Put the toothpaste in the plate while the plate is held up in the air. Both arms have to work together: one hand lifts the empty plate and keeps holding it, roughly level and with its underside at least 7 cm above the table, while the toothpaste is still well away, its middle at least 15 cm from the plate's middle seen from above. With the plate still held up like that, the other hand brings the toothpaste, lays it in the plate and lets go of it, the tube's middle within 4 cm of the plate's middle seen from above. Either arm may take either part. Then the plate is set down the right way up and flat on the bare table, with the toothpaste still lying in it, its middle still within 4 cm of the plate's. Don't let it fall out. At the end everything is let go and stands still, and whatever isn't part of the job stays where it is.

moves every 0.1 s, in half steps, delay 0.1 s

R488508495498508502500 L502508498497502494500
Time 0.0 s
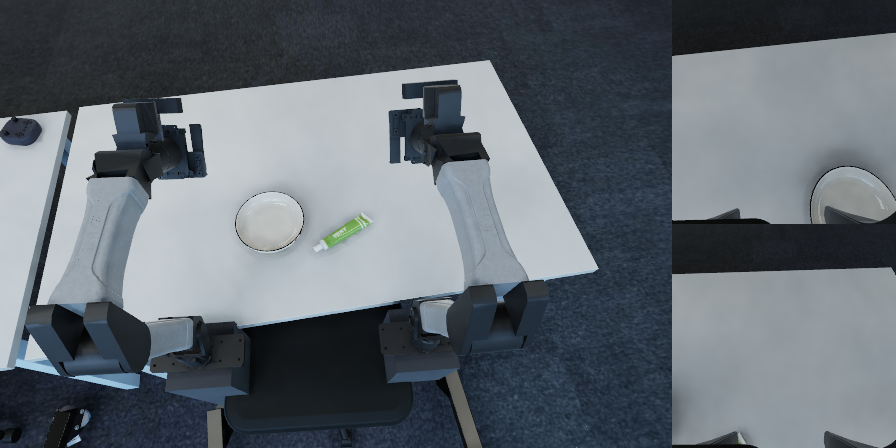C561 R536661384493564576600498510074 L415665378496568573600502503073

R475518488494516503500 L506516495493504487500
R452536476489534507500 L513532489486506473494
R443554465483550509500 L519548484477508462494
R433576454477568510494 L528568478468512449490
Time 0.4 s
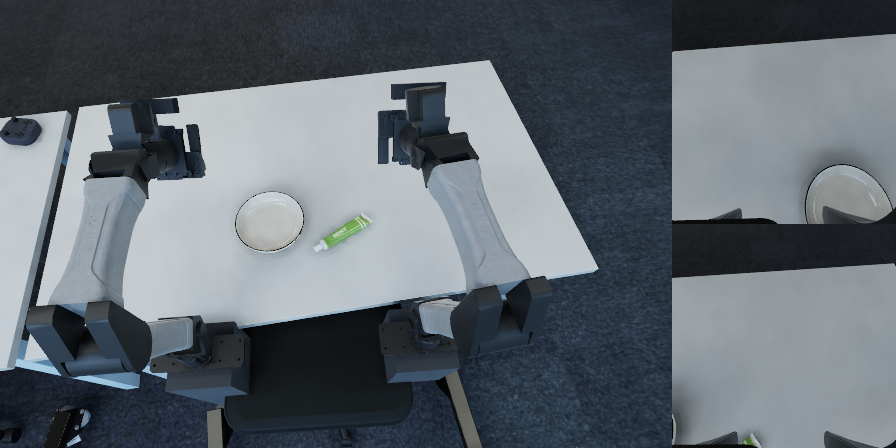C561 R528661383495565576600501505074 L415666377502569572600496502067

R433590454473582510494 L538580479465516441500
R431594458475590510500 L542584477463516435489
R428576468485594511500 L548586472461518433500
R424566478495596514500 L549596464460518430490
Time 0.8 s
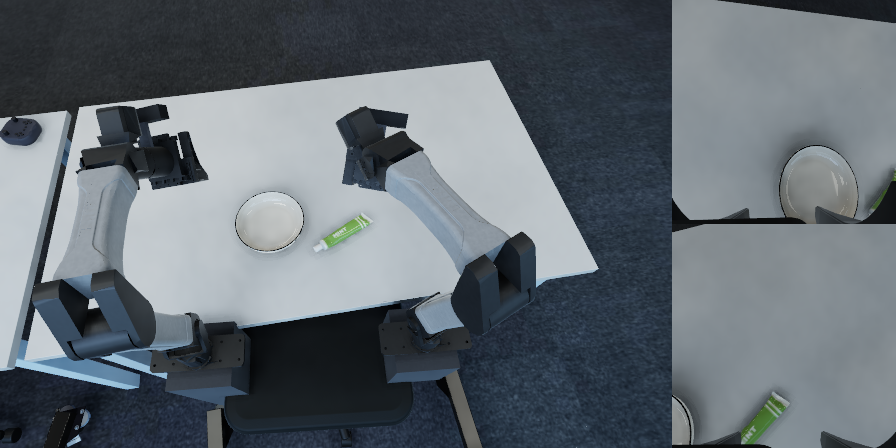C561 R515674373513578561598499480068 L417674375520575563597474500057

R417570479499596516500 L549604460458518428500
R421590482499592514494 L548616458458518430491
R423606482497586514494 L545620460461520433500
R447610490499570512500 L537614463470516445500
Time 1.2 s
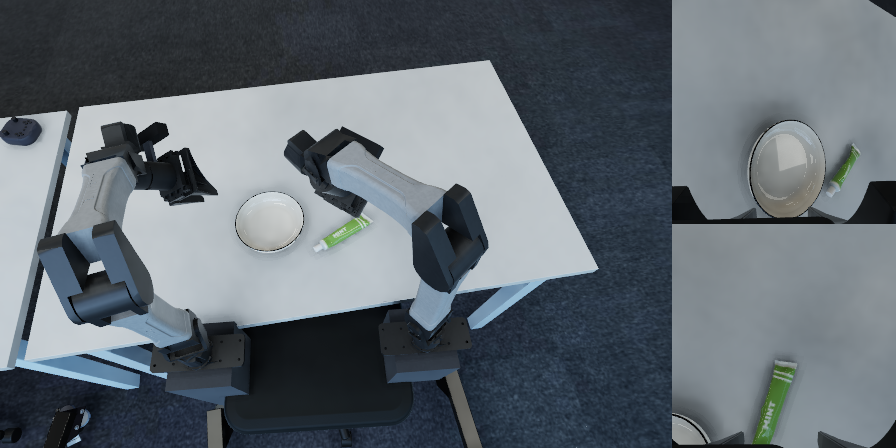C561 R500689366537584541578496438062 L423689372552573544581441502042

R467606491497552510500 L527604470479512458500
R487586489498534506500 L518580477488508473500
R501578484494518502500 L514566477491504483500
R510558479490510495500 L512546477491502489500
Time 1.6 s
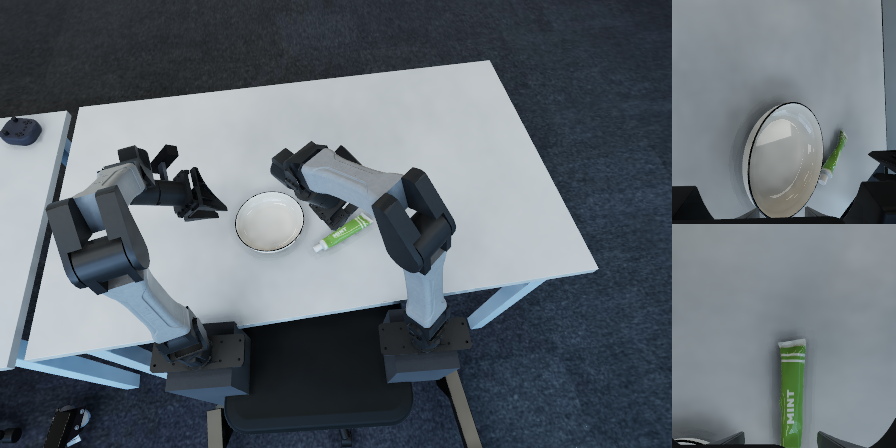C561 R494701368541585533561501421062 L426702370566566536570429503040

R512540477490504495500 L510534475489500491500
R512530479490504495500 L508528475489500491500
R512528479490502495500 L508528475489500491500
R512526479491502493500 L508530475489500491500
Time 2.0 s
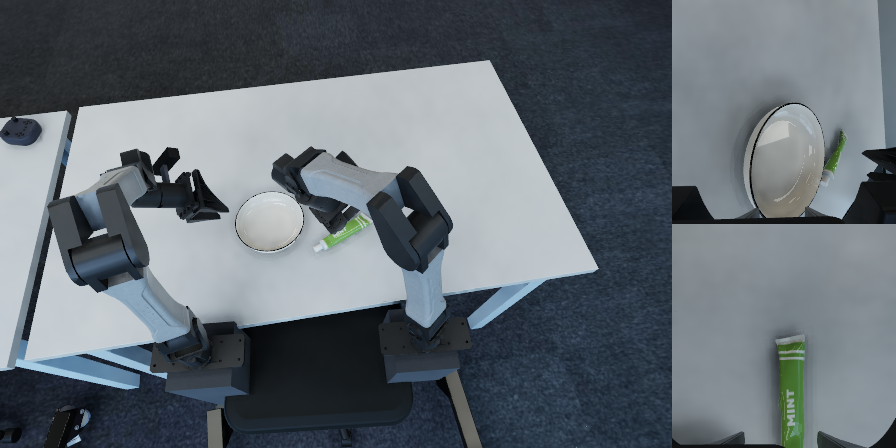C561 R494705367541586531558502419062 L426704371567565536569427502040

R514526479491500493500 L506530474489500493500
R511522483492500495500 L506524480490500495500
R507516489494500496500 L503512490
R500508494 L500504496
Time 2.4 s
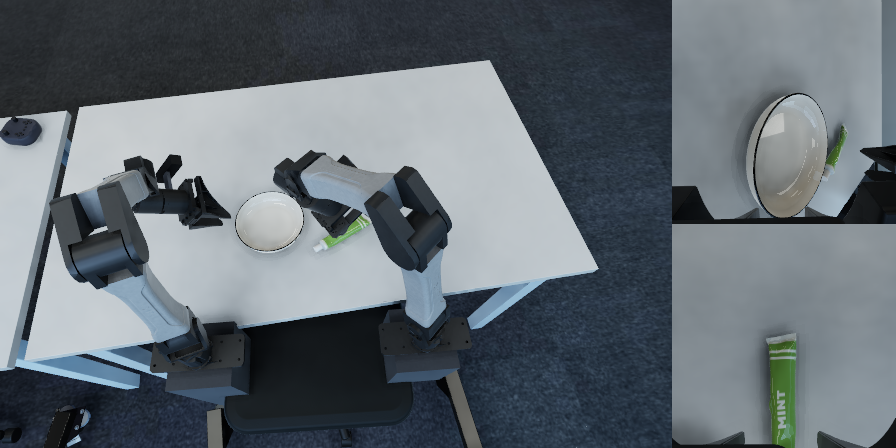C561 R495707366543586529558498418062 L427707368569564533567426505040

hold
hold
hold
hold
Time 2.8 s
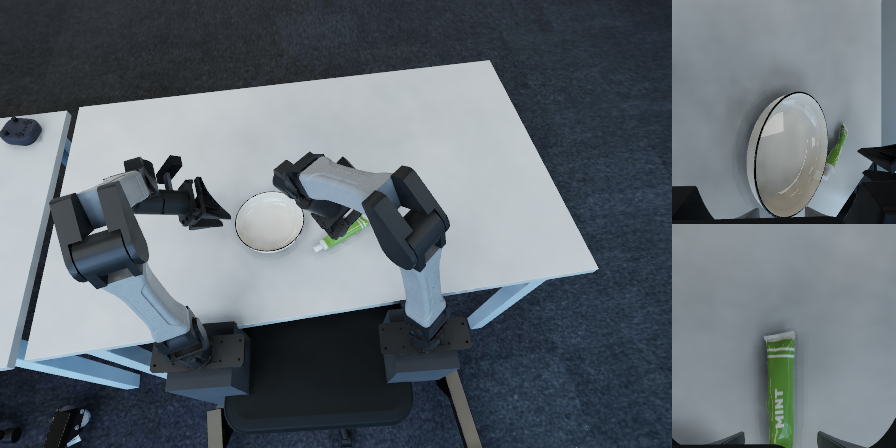C561 R495708365544586528558497419062 L427708367569564533566425505040

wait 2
R509516507 L502520504
R519532514500498500500 L505538508
R527556514 L513560509496500500496
R537570517496496498500 L521572510
R535572511494496496500 L531564513492500497492
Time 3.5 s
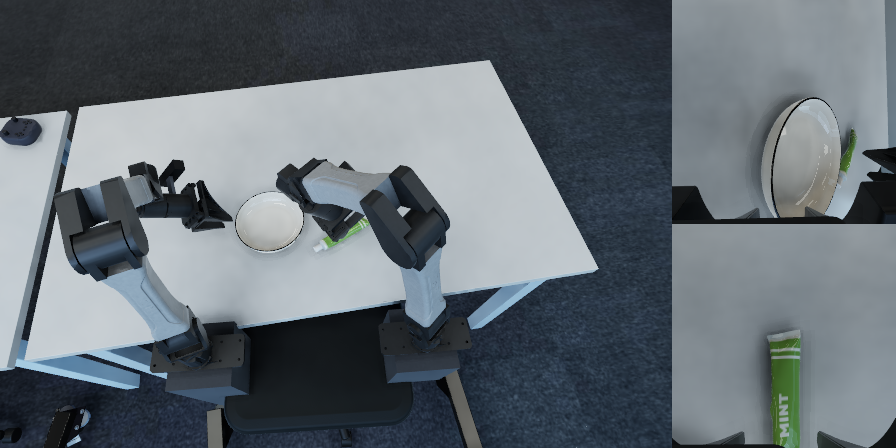C561 R495714367541586530558500419062 L427715370569564535567426503037

R530564504495494494500 L539552509492500497500
R518548501496494496500 L537532509492498497493
R514536503496496496500 L534522507492498499500
R514520503498498496484 L522512504492498499491
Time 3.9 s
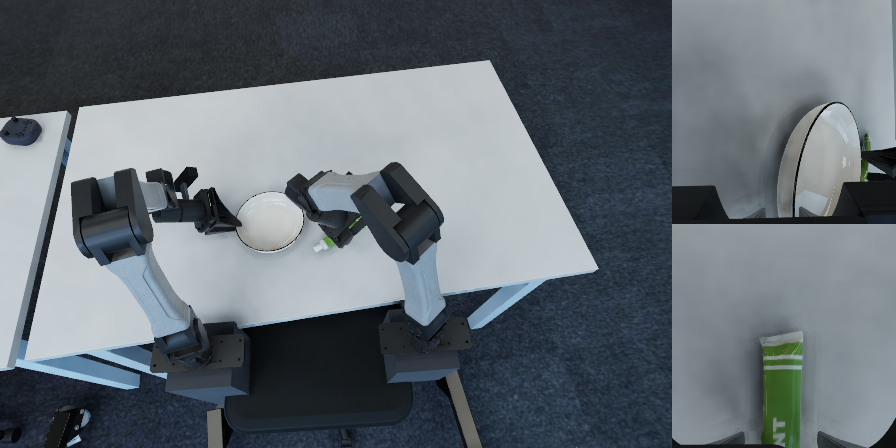C561 R498725367542586529559499420062 L431724372570563535566425502027

R512510505498500496484 L514506501492498499500
R512502505 L508502501494498502500
R511502507 L506504500496498504500
R509500509 L504504500
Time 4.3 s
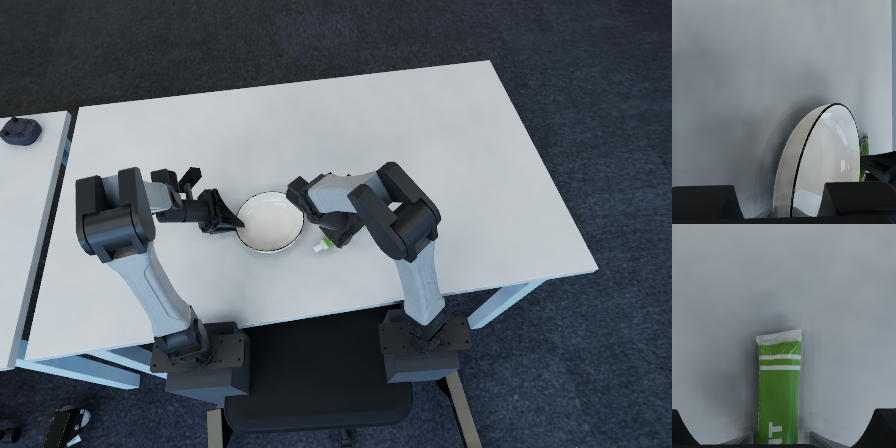C561 R499727367542586529560498420047 L433725372570562534565424504018

R509500509 L504504500
R509500509 L504502500
R509500507
R509500507500500498477 L500500502500500500482
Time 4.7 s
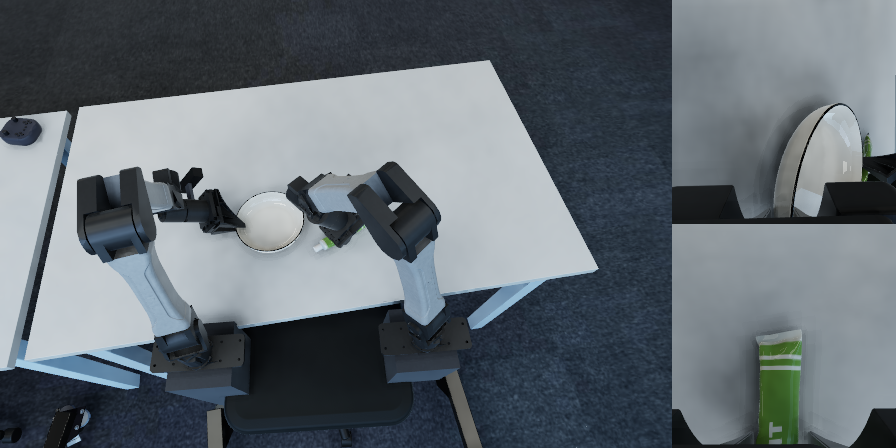C561 R499726367542586529560497420046 L434725372569564533566425505019

R507500507502500498477 L500500502500500500482
R508500503500500498490 L502496502500500498487
R502500500500498498493 L504494502502500496488
R502500498500498498493 L504494502502500496488
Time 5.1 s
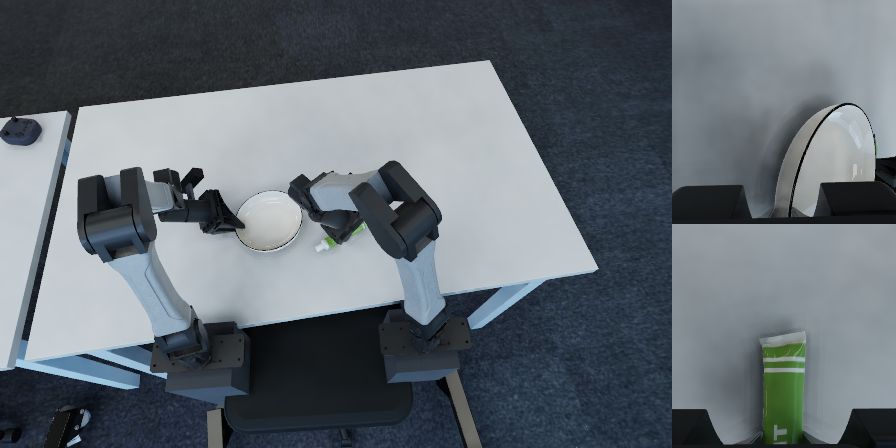C561 R499727368542586529560498420031 L433726372568565533568427506013

R502500500500500498493 L504494500
R502490500 L504482500500500500490
R500478500 L504470500500500504490
R498460502 L502450502499500510490
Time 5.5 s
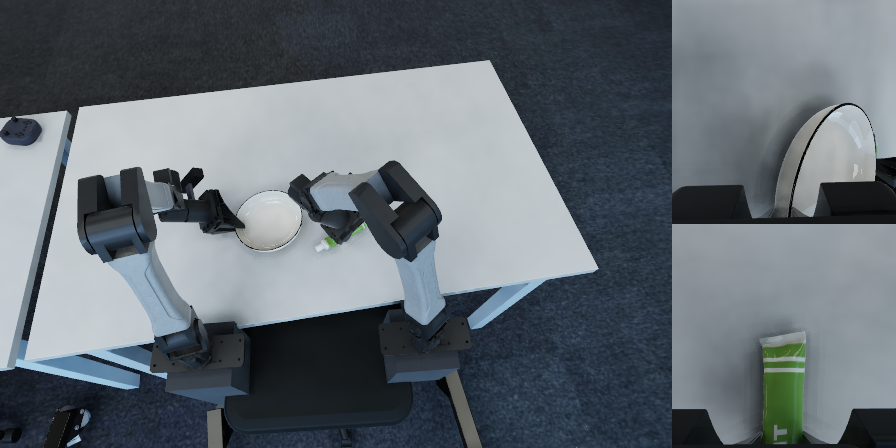C561 R500726367543586528560496420031 L433726372568566533568427506013

R491442509506500504490 L500428506503500516490
R480416518509500509490 L496402520510500519490
R476392524513500511490 L495380534517500517490
R472372528515500513504 L495370542519500512490
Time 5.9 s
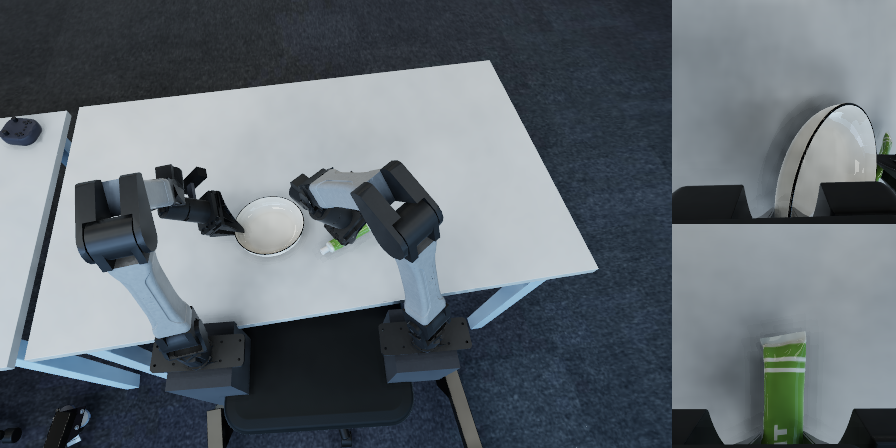C561 R503724365548585523559489420030 L434722367563573526573432512013

R472366528517500515500 L497372540519500508490
R474366524519500518500 L499392534518500503490
R476366520520500520490 L502408528518500501490
R478366518524500522490 L502430526516500499490
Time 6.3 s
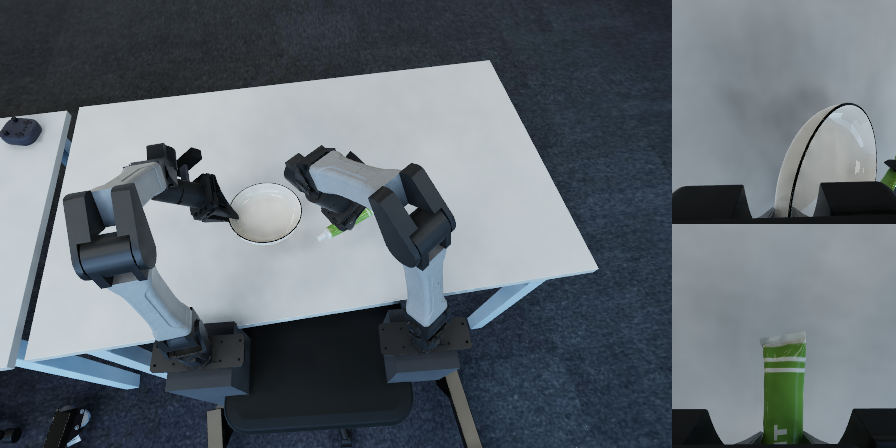C561 R502705366546585525559491420031 L433708369558577527577437511013

R481364516526500526504 L502442522516500497490
R481368514528498526500 L504448522516500497490
R479372510528496526500 L504448520516500497490
R463392509522480520490 L504448520516500497490
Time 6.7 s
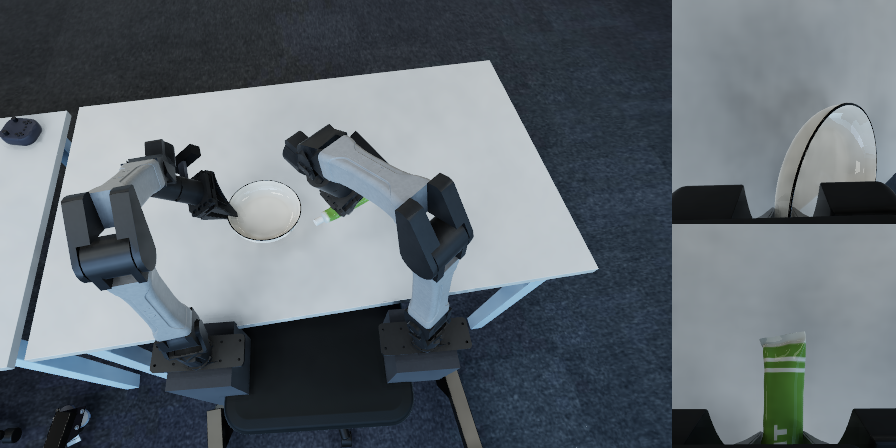C561 R500690368541586532560501420031 L432706370558577527578438510013

R449408508519466514490 L504448520516500497490
R423430506510444503504 L504454520514500495490
R404444502502426496500 L507468515508500495490
R387466505497412492500 L506486504
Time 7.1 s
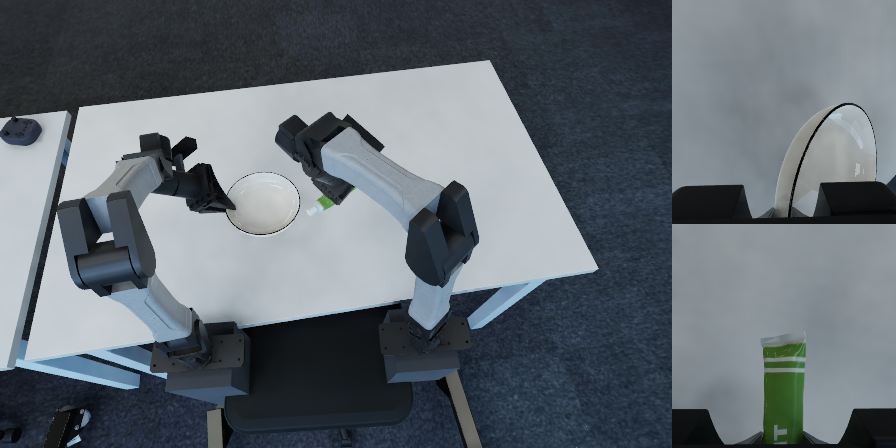C561 R496679369532585542569509428030 L432702372557576531578438507013

R385492503489406487490 L504498498
R384506495483402487490
R380510492479398490504
R378514490478396496500
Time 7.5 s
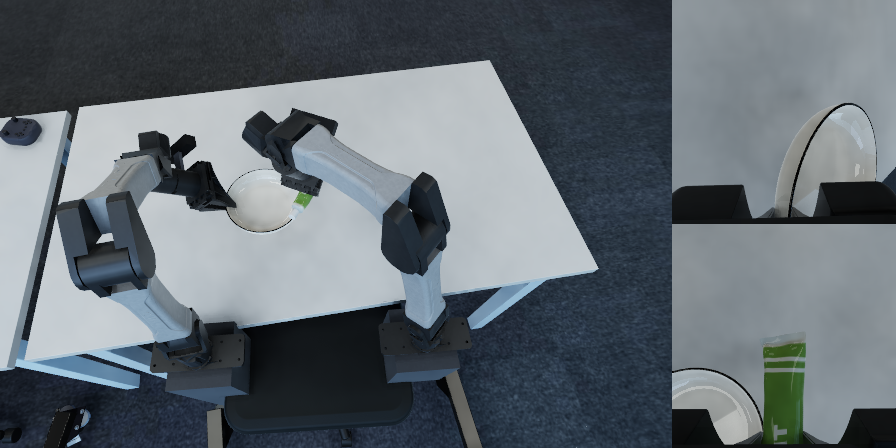C561 R479679372519585548593500464030 L433700372559574532577436506013

R377518488480396502500
R385516485482402505490
R391512481484410505490
R413500483487430507504
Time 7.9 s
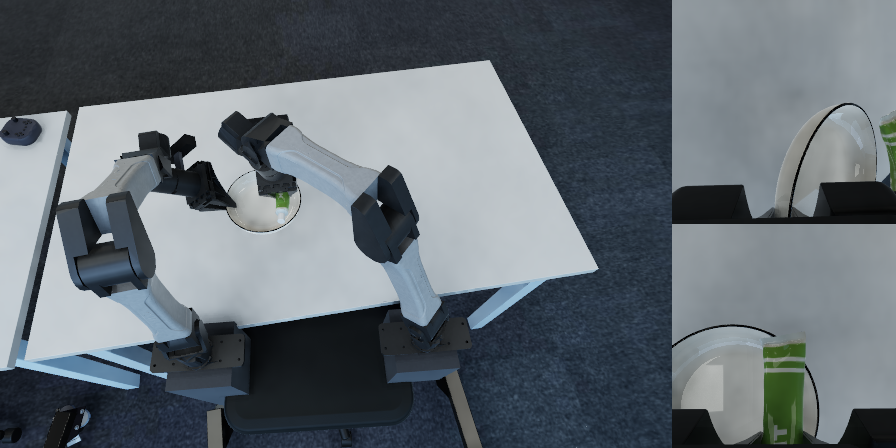C561 R462687373500591541599493516031 L433700372559574532577436506013

R429492482491446509500
R451482484495466510500
R463476483499478510490
R469474483499486510490
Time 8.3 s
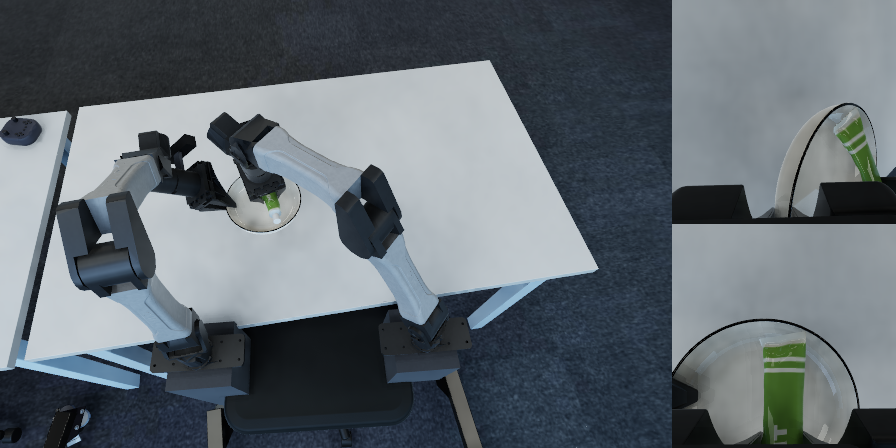C561 R456691373492594534592494538031 L433700372559574532577436506013

R471474484499490512504
R471474484499492512500
R471474484501494512500
R475476486501496510490
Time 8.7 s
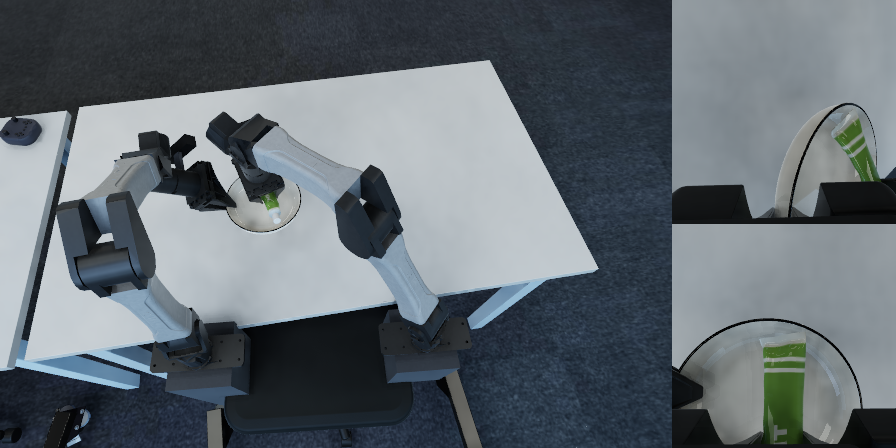C561 R455690373490594534591495541031 L433700372559574532577436506013

R485482491501498508490
R492484497502500506504
R498488502
R500488504
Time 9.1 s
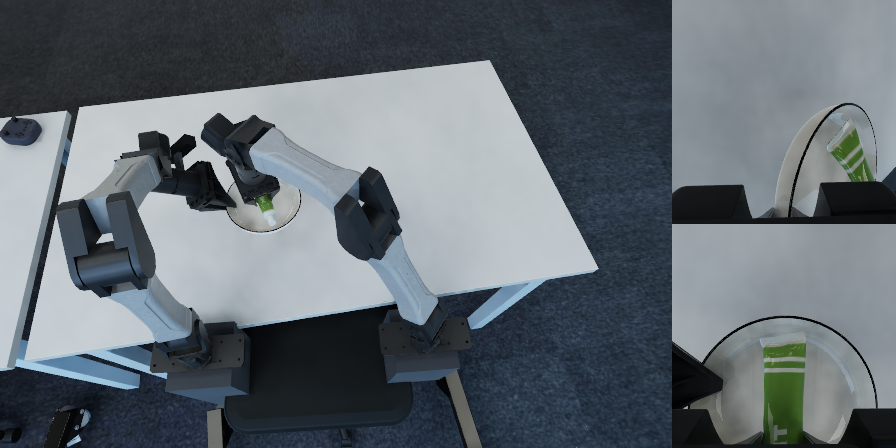C561 R452689371487594532590498544030 L433700372559574532577436506013

R500488504502502502490
R500488502
R500490502502502502504
R504496498
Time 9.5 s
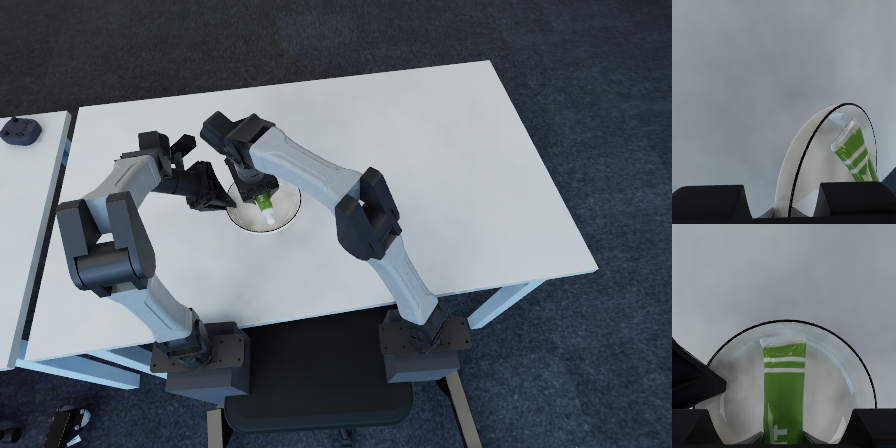C561 R451688371486593533590498544030 L433700372559574532577436506013

R504498498
R504498498500500500490
R504500498
R504500498500500500504
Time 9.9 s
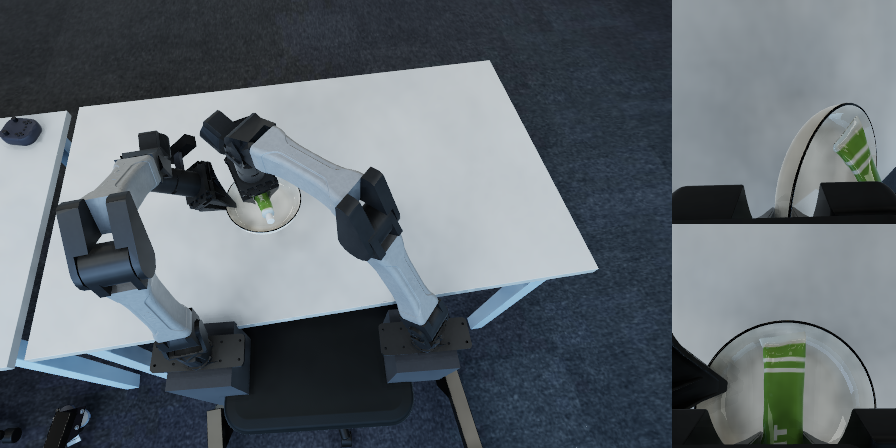C561 R451687371485593534590499543031 L433700372559574532577436506013

R502504496
R502508496
R502510498498500498490
R502510500
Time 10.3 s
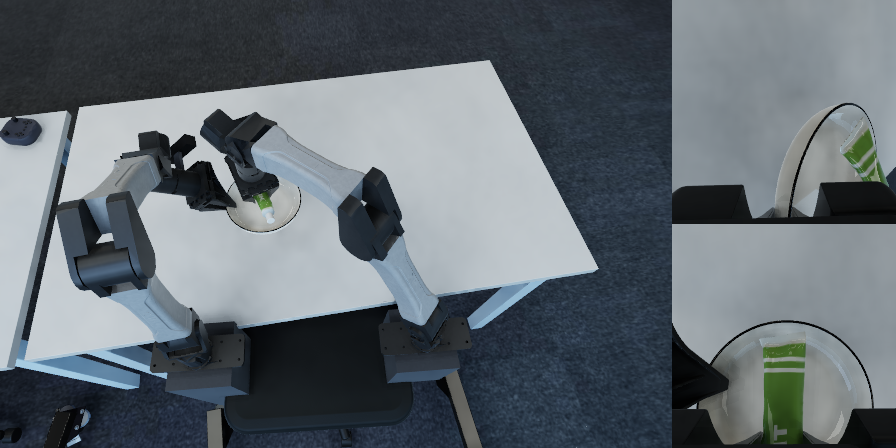C561 R452686371485593534590499543031 L433700372559574532577436506013

R500508500498500498504
R500506500
R504520496496500496500
R508532495492500495490
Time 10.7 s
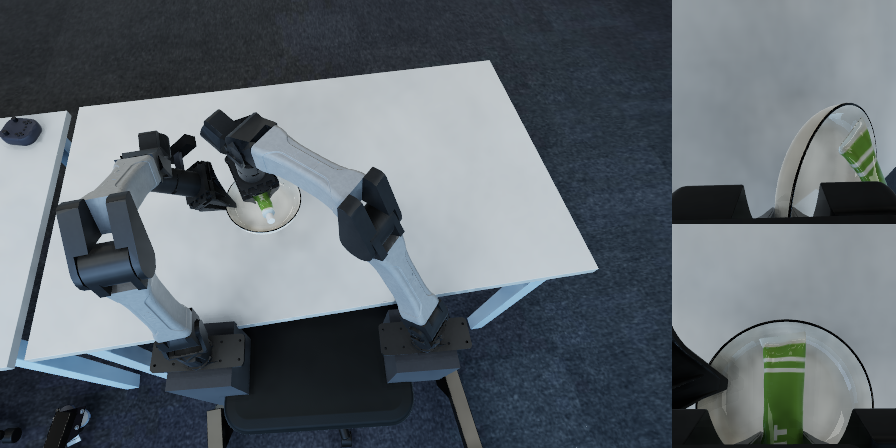C561 R452687371485593534590499543031 L433700372559574532577436506013

R509544493490500495490
R506546495492500495504
R506542498494500498500
R506536500
